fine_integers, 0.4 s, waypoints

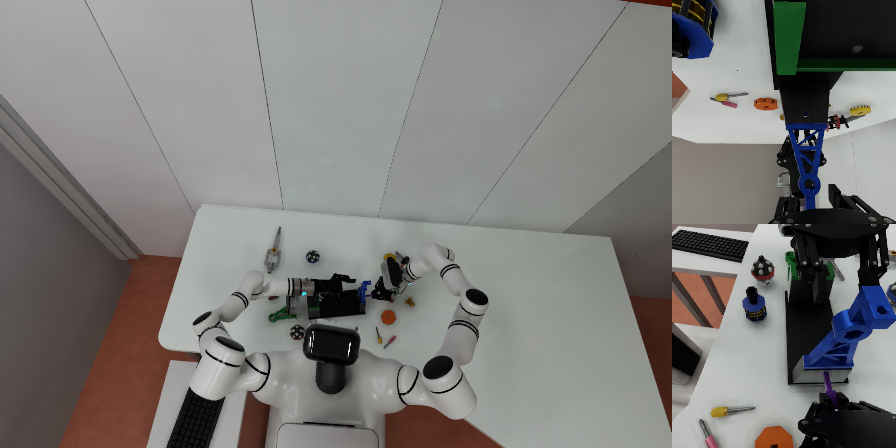R 362 -130 71, -10 50 -86, 98 19 0, 11. L 346 -43 162, 18 -95 -25, 98 19 -1, 36. Camera -161 6 1423, 51 2 -86, 8 -100 3
36233,-12963,7068,-17163,-20749,-4661,1142,34607,-4346,16150,12345,14972,-9589,3647

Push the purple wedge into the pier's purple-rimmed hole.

36163,-12501,7049,-17161,-20752,-4648,0,34610,-4357,16166,12338,14953,-9599,3724
